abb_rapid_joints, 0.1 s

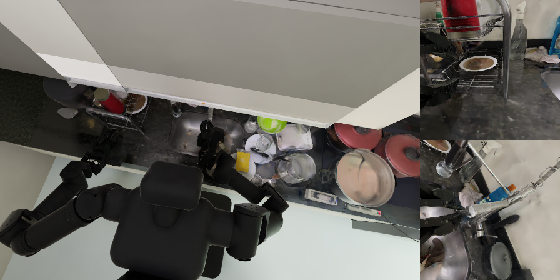R joints -18 -32 56 -128 -68 3 -67, 452 -12 361, 86 19 -47, -3 -91 -41, 7. L joints 72 48 32 -121 -35 5 6, 326 479 285, 89 1 -46, -46 0 -89, 36. Camera 60 -113 1340, 29 6 -95, 20 -98 0
T_ROB_R: MoveAbsJ [-18.1,-32.5,56.0,-128.1,-68.2,3.5,-67.2], vmax, fine, tool0;
T_ROB_R: g_MoveTo 6.7;
T_ROB_L: MoveAbsJ [72.0,48.1,32.4,-120.7,-34.6,4.7,6.4], vmax, fine, tool0;
T_ROB_L: g_MoveTo 36.0;

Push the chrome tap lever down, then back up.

T_ROB_R: MoveAbsJ [-20.4,-32.4,56.9,-128.4,-68.2,7.2,-70.0], vmax, fine, tool0;
T_ROB_R: g_MoveTo 0.0;
T_ROB_L: MoveAbsJ [77.2,44.2,35.1,-122.6,-35.6,2.6,7.5], vmax, fine, tool0;
T_ROB_L: g_MoveTo 59.7;
